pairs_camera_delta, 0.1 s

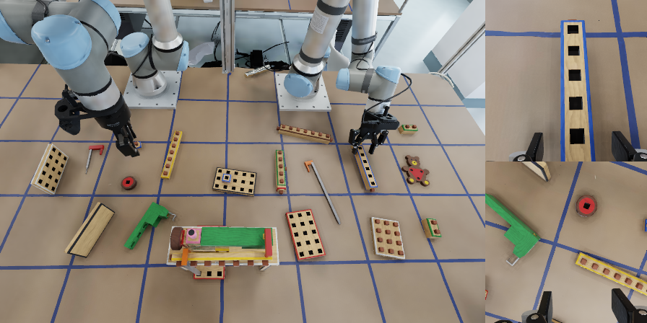R -304 -46 630, -5 50 87, -36 -82 45, 59. L 488 -38 923, -2 87 50, -100 2 -6, 66. Camera 809, 4 -50 -87

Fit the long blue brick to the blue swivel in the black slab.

R: position x=+0 y=+0 z=+0 | L: position x=+1 y=+5 z=+2 rotation rx=+0.1 ry=+0.1 rz=+0.0 grip=-1
